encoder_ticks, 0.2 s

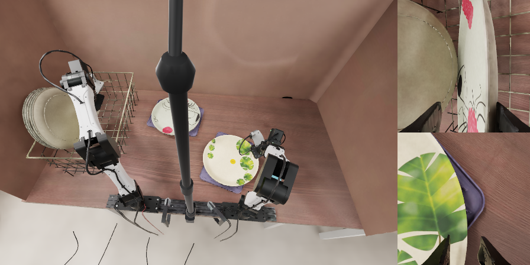R joints -21 86 42 -17 -18 -49, 329 -321 63, 53 11 -84, 47 -87 18, 21. L joints 26 104 122 -81 -14 34, 341 480 308, 25 42 -87, 2 -91 -42, 42. Camera -180 -30 964, 54 2 -84, 8 -100 2
1812,3029,2525,1852,1849,1490,21,2345,3234,3431,1123,1887,2435,42

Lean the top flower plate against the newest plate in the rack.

1812,3029,2525,1852,1849,1490,20,2377,3246,3456,1183,1842,2559,53
